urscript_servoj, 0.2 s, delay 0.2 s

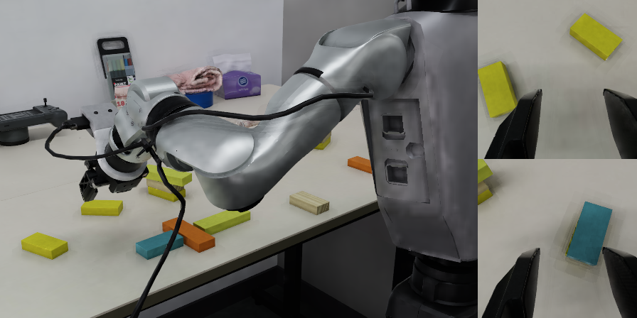R joints -17 -96 35 -1 106 15 -11, 295 -350 67, 69 -12 -72, -19 -98 -2, 44. L joints -9 62 15 -10 -62 61 2, 300 306 73, 70 -3 -71, -4 -100 0, 44. Camera -393 630 386, 73 -60 -34, -63 -77 0
servoj([-0.2947, -1.6766, 0.6177, -0.0158, 1.8433, 0.2665, -0.1946]) # right
rq_move(118) # right
servoj([-0.1598, 1.0802, 0.2676, -0.1821, -1.0841, 1.0704, 0.0430]) # left
rq_move(118) # left

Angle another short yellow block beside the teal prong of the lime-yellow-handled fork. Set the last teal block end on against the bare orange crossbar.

servoj([-0.4690, -1.3731, 0.4488, 0.1958, 1.8554, 0.4845, -0.6078]) # right
rq_move(115) # right
servoj([-0.4244, 0.9638, 0.2252, 0.2778, -0.9253, 1.0182, 0.1597]) # left
